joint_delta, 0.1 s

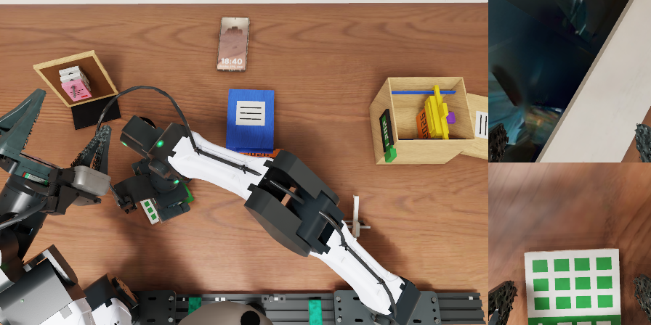R joints 58 139 110 -49 -23 -62, 223 215 18, -23 36 -91, 85 52 -1, 93. L joints 35 29 37 16 61 39, 221 229 433, 88 -44 18, -8 -51 -86, 90. Camera 3 20 883, 34 0 -94, 0 -100 0

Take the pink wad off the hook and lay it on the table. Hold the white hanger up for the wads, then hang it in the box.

R486474506478493495501 L500500500500500500501
